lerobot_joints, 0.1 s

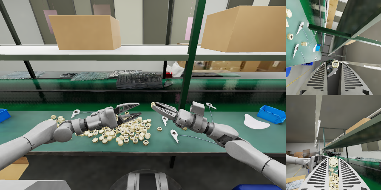R joints -82 -48 -23 -95 60 16 54, 248 -42 261, 35 91 25, 94 -34 -8, 29. L joints 65 57 34 -82 -148 63 -15, 250 52 240, 32 -94 12, 16 18 97, 44. Base. Camera -242 26 576, 89 0 -46, 0 -100 0
{"right_j1.pos": -81.6, "right_j2.pos": -48.0, "right_j3.pos": -22.7, "right_j4.pos": -95.0, "right_j5.pos": 60.2, "right_j6.pos": 15.7, "right_j7.pos": 54.0, "right_grip.pos": 24, "left_j1.pos": 65.2, "left_j2.pos": 56.8, "left_j3.pos": 34.4, "left_j4.pos": -81.5, "left_j5.pos": -148.2, "left_j6.pos": 62.5, "left_j7.pos": -15.2, "left_grip.pos": 37, "forward.pos": 0.0, "left.pos": 0.0, "turn_left.pos": 0.0}

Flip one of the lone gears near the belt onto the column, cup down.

{"right_j1.pos": -82.6, "right_j2.pos": -54.0, "right_j3.pos": -20.3, "right_j4.pos": -98.3, "right_j5.pos": 61.2, "right_j6.pos": 10.6, "right_j7.pos": 50.5, "right_grip.pos": 0, "left_j1.pos": 61.3, "left_j2.pos": 61.6, "left_j3.pos": 37.0, "left_j4.pos": -84.1, "left_j5.pos": -151.1, "left_j6.pos": 58.6, "left_j7.pos": -8.0, "left_grip.pos": 38, "forward.pos": -0.2, "left.pos": 0.0, "turn_left.pos": 0.0}
